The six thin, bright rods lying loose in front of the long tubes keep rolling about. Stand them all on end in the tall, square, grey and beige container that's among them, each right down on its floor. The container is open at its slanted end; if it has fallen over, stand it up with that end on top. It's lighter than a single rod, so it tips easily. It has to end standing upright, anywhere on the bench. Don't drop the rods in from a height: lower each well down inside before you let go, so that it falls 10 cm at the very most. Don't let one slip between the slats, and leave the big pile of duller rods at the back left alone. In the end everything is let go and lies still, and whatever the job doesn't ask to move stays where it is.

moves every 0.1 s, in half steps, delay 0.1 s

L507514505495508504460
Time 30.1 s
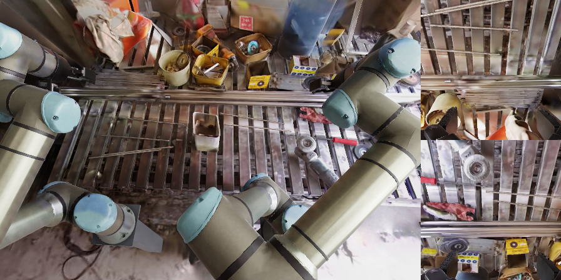C561 R591651377503588548400501506087 L392650387501587549400499504087

L516530510491514511460
L531558518483528520460
L540574521478536527463
L550598530469548535478
L559610534465554539487
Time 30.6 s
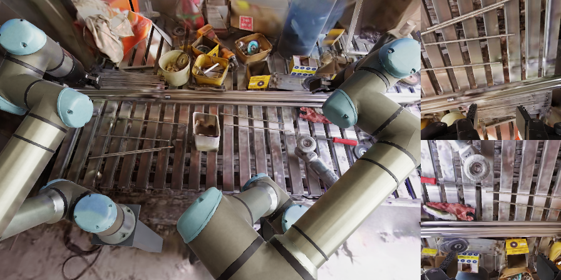C561 R591651377503588548400501506087 L398660390498592539403488522041

L565622538462560544500
L565622538463562543500
L564622540462562544500
L563622538463560543500
L564620540462560544500
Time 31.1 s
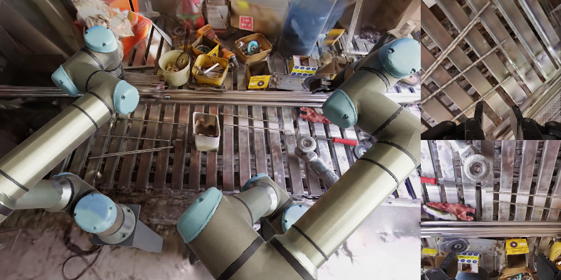C561 R591651377503588548400501506087 L412687398479596517432473568033

L564618540463560543500
L565620541462562544500
L564620540463562543500
L564622540463560543500
L564626540463558543500
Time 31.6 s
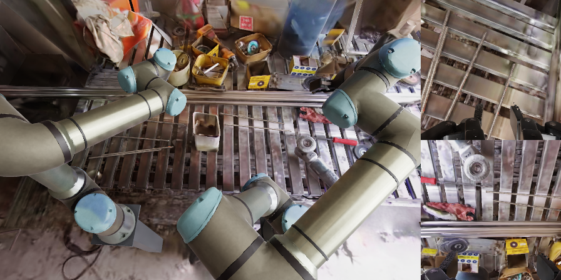C561 R591651377503588548400501506087 L426714407452587506480482596033

L552622532471546533500
L538616525479536524500
L519584513489518512500
L508562506495508507500
L500526500
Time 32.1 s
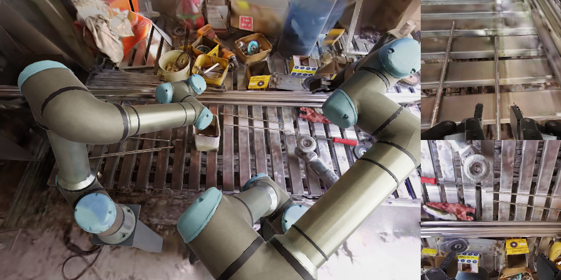C561 R591651377503588548400501506087 L435738413436577508511500599033

L500514500
hold
hold
L507510499498502491500
L514520501496502483500
L521540503494504468500
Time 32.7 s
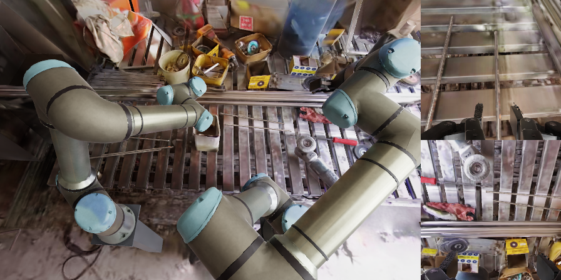C561 R591651377503588548400501506087 L436741413438578507512500599033

L524554503494502463500
L517550501496502474500
L507536499498500489500
L500518500
L498508501
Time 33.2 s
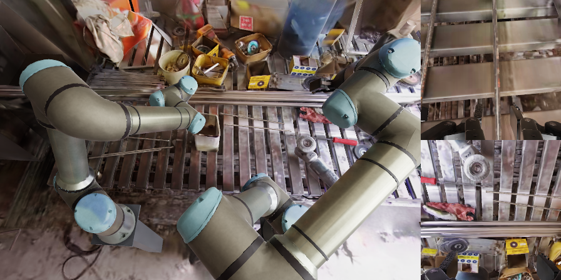C561 R591651377503588548400501506087 L439750413453588506513501599033

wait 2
L500502500
L500504500
L500506500
L500506500
L499506498
L499506498
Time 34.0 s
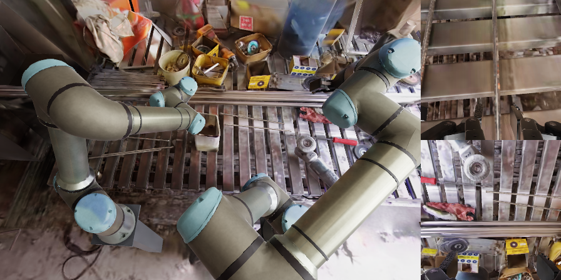C561 R591651377503588548400501506087 L439752414454588506513501599033

L499506498
L499506498
L499506498
L499506498
L500506500
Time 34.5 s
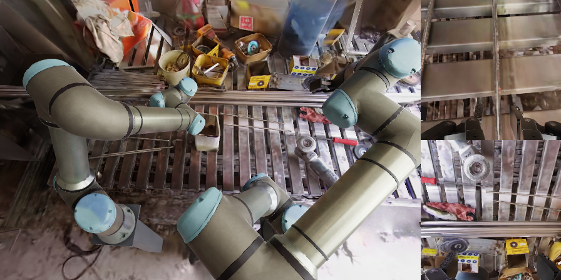C561 R591651377503588548400501506087 L439753414454588506513501599033

L499506498
L499506498
L499506498
L499506498
L499506498
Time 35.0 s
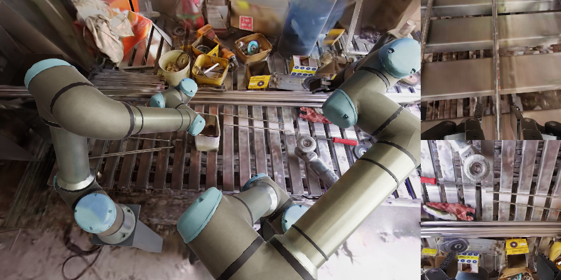C561 R591651377503588548400501506087 L439754414454588506513501599033

L500500500
hold
L500498500
hold
L499500498502500499466
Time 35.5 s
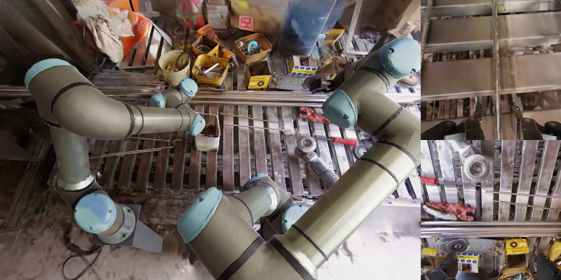C561 R591651377503588548400501506087 L439754414453588505513501599033

L499500498503500500466
L499500498503500500467
L499500498500500500483
L499500498500500500492
L499500498500500500492
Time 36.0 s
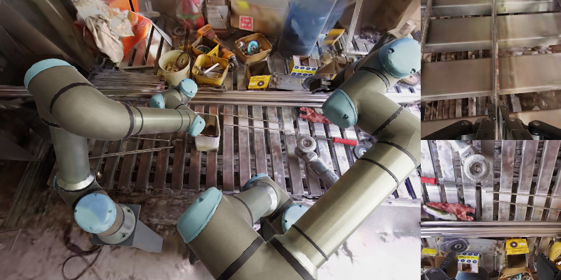C561 R591651377503588548400501506087 L439754414454588506513500599008

L499488498500500500492
L499474498
L511438501503496497492
L525412505506490495492
L562392510512474487492
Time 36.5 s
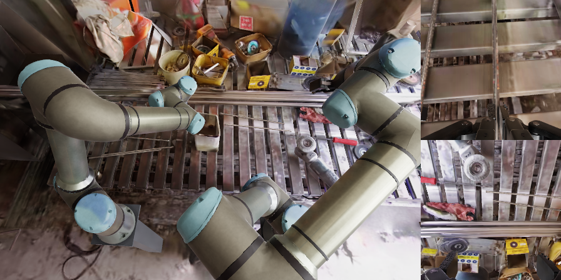C561 R591651377503588548400501506087 L440747413454589506512499599008

L588392513516464478492
L608390514522452470492
L607390513523448469492
L602384507526444466492
L598380502526442466492
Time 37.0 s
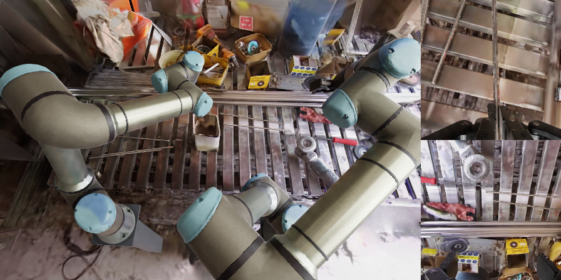C561 R591651377503588548400501506087 L459724416469595506479486597008

L586372492528440465492
L579368484529438464492
L566366469531436462492
L558366460531436462492
L545372442530436461492
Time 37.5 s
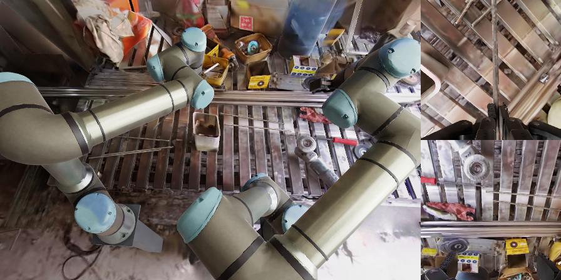C561 R591651377503588548400501506087 L477695412490598519432480571008

L537378430530436461492
L529388411528436462492
L526392403529436464492
L521416405523448469492
L517434416520456474492
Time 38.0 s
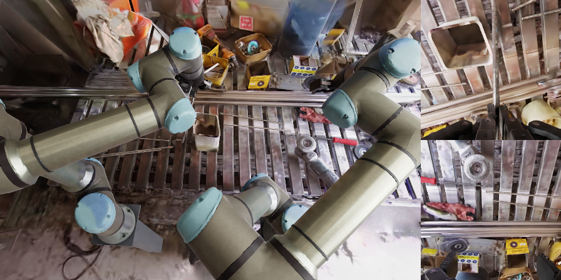C561 R591651377503588548400501506087 L485669395504592539404493525008

L511456437514470483492
L509464444512474484492
L503482470506488492492
L501492486503494495492
hold
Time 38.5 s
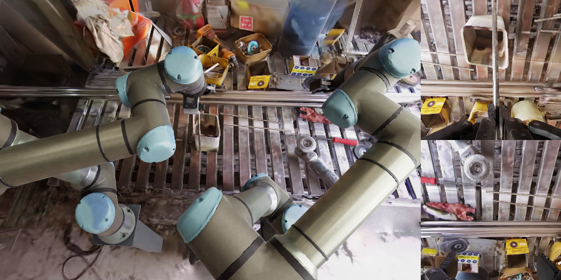C561 R591651377503588548400501506087 L487661382506587549400504505008

hold
hold
hold
L502490509508500501492
L504482517516500500492
L507464536534500499492
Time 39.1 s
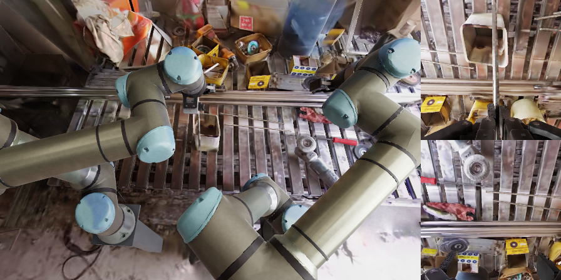C561 R591651377503588548400501506087 L487660383506586551400504505008

L508454546548500498492
L507476542550500499492
L504506529537500500492
L498562513518500500492
L493594504507500499492
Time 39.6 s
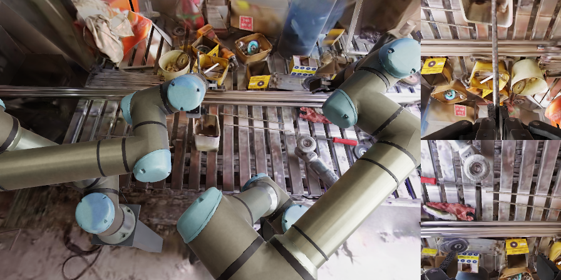C561 R591651377503588548400501506087 L489656391506567574400503506007

L489622499
L487620501494500500492
L486618505492500499492
L484614509489500499492
L487596509492500499492
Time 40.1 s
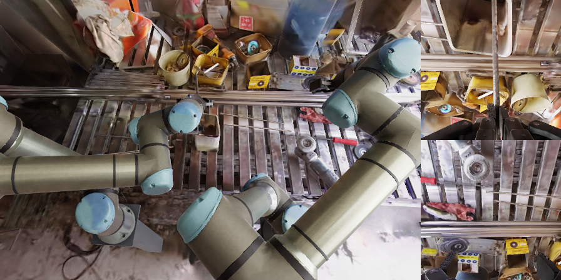C561 R591651377503588548400501506087 L486681392507568573400504506007

L490580506493500501492
L494556502
L497544503
L500522500
L500510500
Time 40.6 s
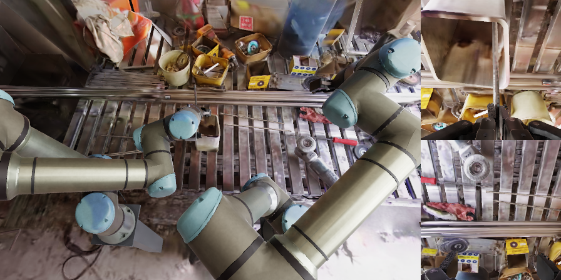C561 R591651377503588548400501506087 L485696393507570571400504506007

hold
hold
hold
L500500500500500500514
L500500500500500500512
L498490489500500500512
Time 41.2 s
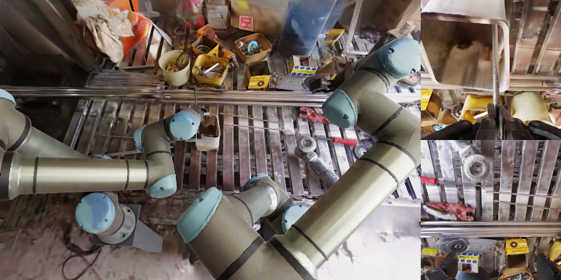C561 R591651377503588548400501506087 L485697393507570571400504506012

L497480479
L489454451498502501500
L485438434497506505500
L463454437486518517514
L446486457477530528514
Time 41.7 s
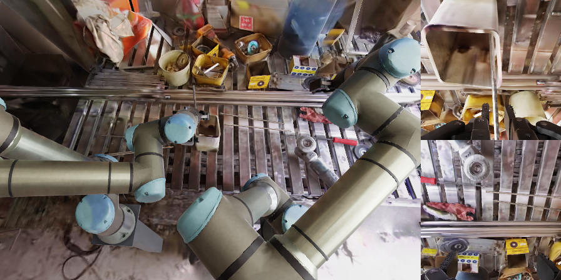C561 R591651377503588548400501506087 L482689384506572569400501508020

L422530486465544542513
L413550501459550547500
L406568513455554552500
L408570514455554552500
L407570515457554554500
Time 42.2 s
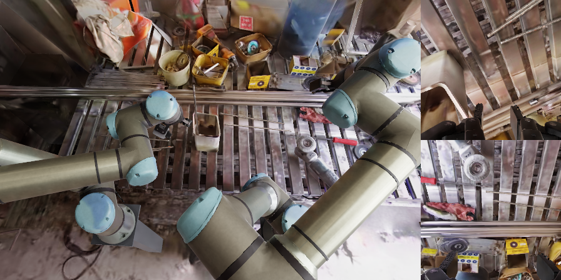C561 R591651377503588548400501506087 L464698381499590544414477545033

L405568516455554552500
L405568516455554552500
L405568516457554551500
L405568516458554552500
L405568516455554552500
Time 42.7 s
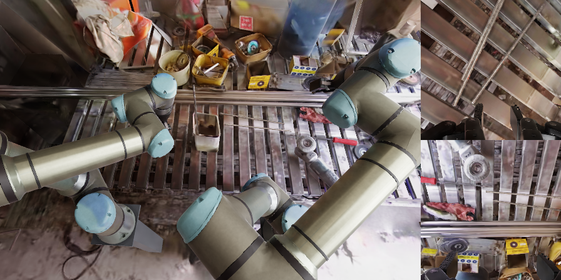C561 R591651377503588548400501506087 L442713385473595518454471584033

L404570518455554552500
L405574519455554552500
L417586517463548546500
L427600513466542540500
L457584506481524524500
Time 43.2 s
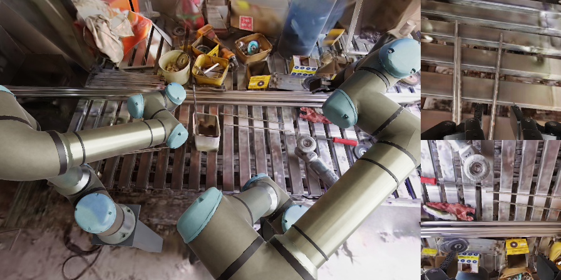C561 R591651377503588548400501506087 L422731389442581506500493600033

L479562503489512512500
L497528500
L498514501
hold
hold
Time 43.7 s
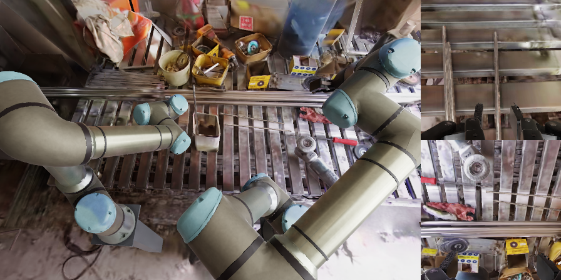C561 R591651377503588548400501506087 L418741389436577505508500600033

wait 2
L501508502500500494500
L505514503499500490500
L510532505497500476500
L517544507498500467500
L512554505498500470500
L508548503498500483500
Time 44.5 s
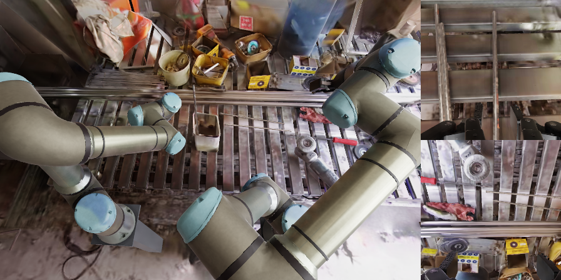C561 R591651377503588548400501506087 L420747390449586505508500600033

L500536500
L500526500
L499512498500500500466
L500506500500500500466
L499500498500500500468
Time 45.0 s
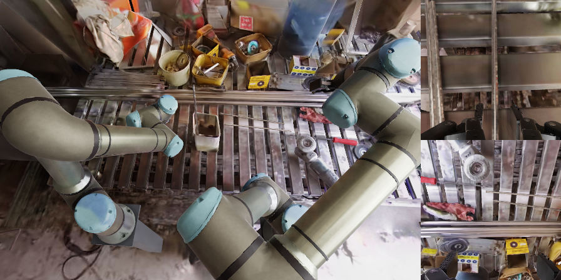C561 R591651377503588548400501506087 L421753391453588504508500600024

L500498500500500500483
L500498500500500500492
L500498500500500500492
L501498502500500500492
L501484502
L501470502
L510432505503494497492
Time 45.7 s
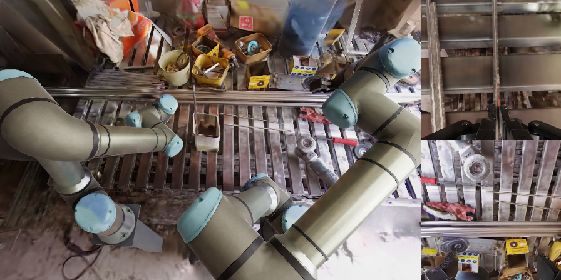C561 R591651377503588548400501506087 L420752390453588504508500600007

L519404510505490493492
L544374523512476484492
L560368530517468480492
L575364538520456474492
L578366538522454473492
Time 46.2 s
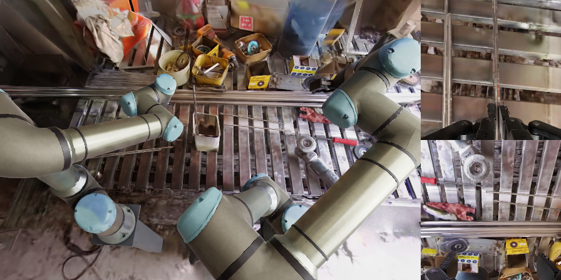C561 R591651377503588548400501506087 L428728394461592504493493599007

L578366535523452469492
L577364531525450470492
L579362524525448468492
L581362520526444466492
L585366506528442462492
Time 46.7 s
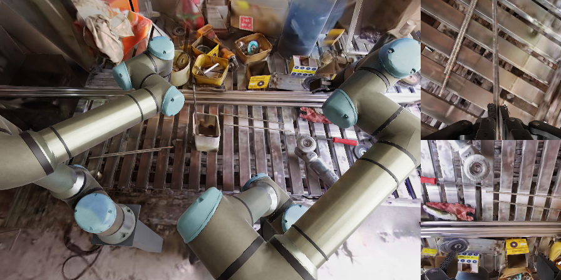C561 R591651377503588548400501506087 L446698402481598510452482586007

L588366497530438461492
L594378477531436460492
L597386466531434460492
L603408445531434460492
L607422434531434460492
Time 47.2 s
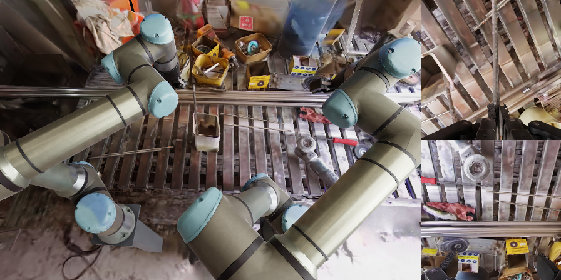C561 R591651377503588548400501506087 L466670398501596529413486548007

L603448423529440464492
L595464423526448469492
L568484441518464479492
L545490458511476485492
L518500481505490493492
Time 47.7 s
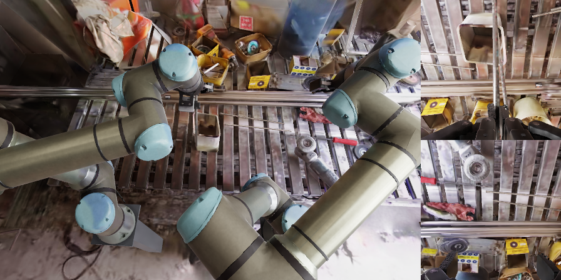C561 R591651377503588548400501506087 L487660383508587550400504508007

L508500491
hold
hold
hold
L502492509508500501492
L504484517516500500492
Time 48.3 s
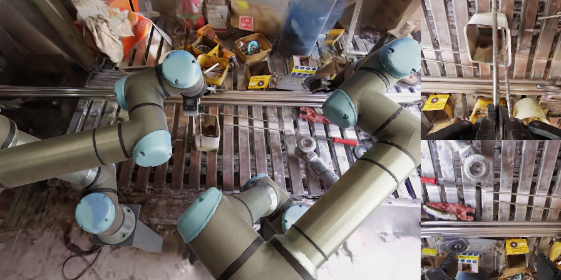C561 R591651377503588548400501506087 L488660382508585551400506505008

L506468534534500499492
L505458546546502497492
L504482541546502497492
L504512531536502498492
L499566511518500500492
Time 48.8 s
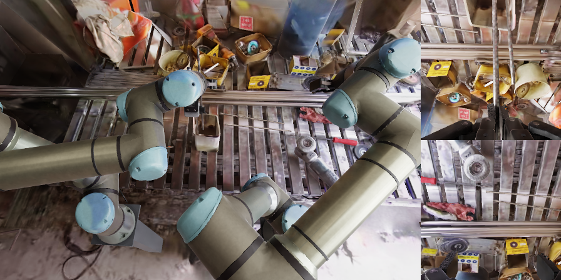C561 R591651377503588548400501506087 L489654389509568572400506508008

L497596503510500499492
L492622497499500498492
L492622499496500498492
L490618504492500499492
L490614506492498499492
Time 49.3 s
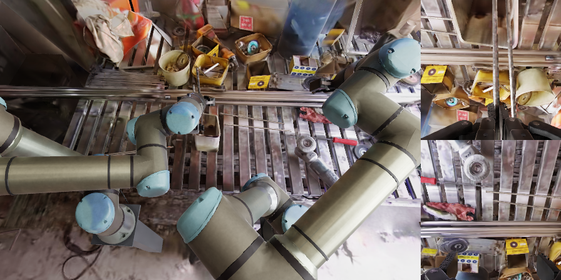C561 R591651377503588548400501506087 L488676390510565575401507508008

L490596506492498499492
L491580505494500500492
L494554502
L498544501
L500522500
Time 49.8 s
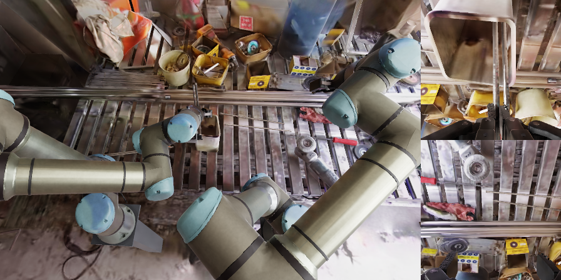C561 R591651377503588548400501506087 L486695391510568572401507507008

L500512500
hold
hold
L500500500500500500514
L500500500500500500512
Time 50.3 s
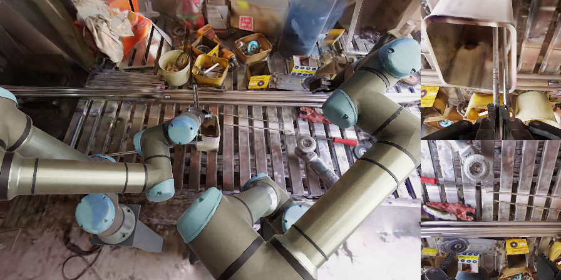C561 R591651377503588548400501506087 L486697391510568572401507507008

L499490490500500500512
L497482481
L490456453499498498500
L485438434497496497500
L454442426491488489514
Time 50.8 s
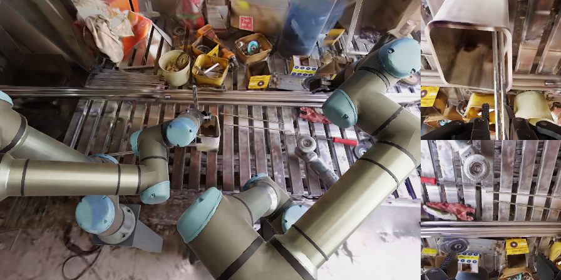C561 R591651377503588548400501506087 L485693386510569572400507507019

L428462436484480485514
L390502456476468476513
L372528471471460472500
L356548485468454469500
L355550483467454468500
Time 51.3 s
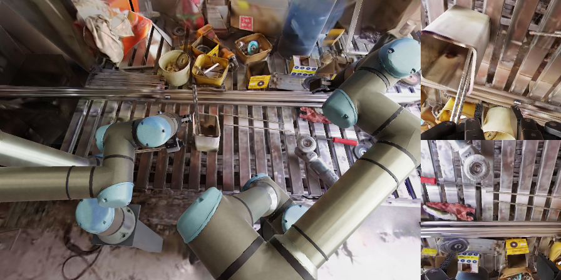C561 R591651377503588548400501506087 L464690375507578562404522483033

L355552483467454468500
L354550484467456468500
L355548486468454469500
L354548484468456469500
L356550485468454469500
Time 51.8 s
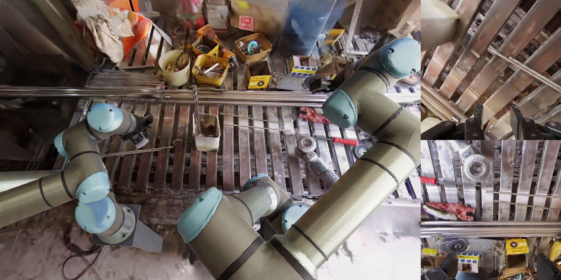C561 R591651377503588548400501506087 L432701371509590543424534445033

L355550483467454468500
L356550485467454468500
L356550485467456468500
L356550485467456468500
L358548486470454468500
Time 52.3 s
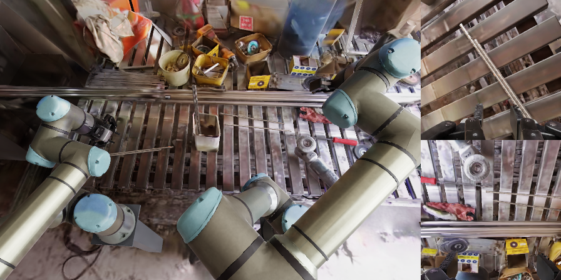C561 R591651377503588548400501506087 L399713367520595523458530414033

L356546487470454468500
L356548487468454469500
L358550486467456468500
L359554485467456468500
L384566489475464474500
